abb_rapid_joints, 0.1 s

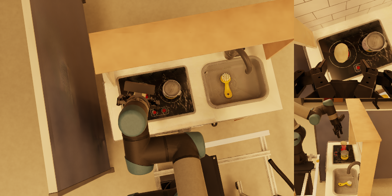R joints -183 -111 139 -137 -95 15, 376 91 225, 32 -11 -94, -33 -94 0, 66. Camera 212 96 1415, 14 -2 -99, -18 -98 0
MoveAbsJ [-183.1,-110.9,138.7,-137.2,-95.4,15.1], vmax, fine, tool0;
g_MoveTo 65.9;

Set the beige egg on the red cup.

Stop;
